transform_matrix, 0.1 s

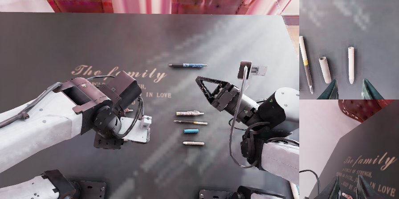R 303 -124 157, 65 76 -6, 42 -43 -80, 21. L 165 110 59, 0 0 -100, -100 0 0, 28. Camera 59 -11 557, 41 6 -91, 7 -100 -3
right matrix: 0.628 0.424 0.652 0.303 -0.492 -0.433 0.755 -0.124 0.603 -0.795 -0.064 0.157; gripper: 0.021
left matrix: 0.004 -1.000 0.005 0.165 -1.000 -0.004 0.003 0.110 -0.003 -0.005 -1.000 0.059; gripper: 0.028

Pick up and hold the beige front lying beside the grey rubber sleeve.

right matrix: 0.598 0.513 0.615 0.296 -0.458 -0.412 0.788 -0.118 0.658 -0.753 -0.011 0.174; gripper: 0.022
left matrix: 0.004 -1.000 0.005 0.166 -1.000 -0.004 0.003 0.110 -0.003 -0.005 -1.000 0.059; gripper: 0.029
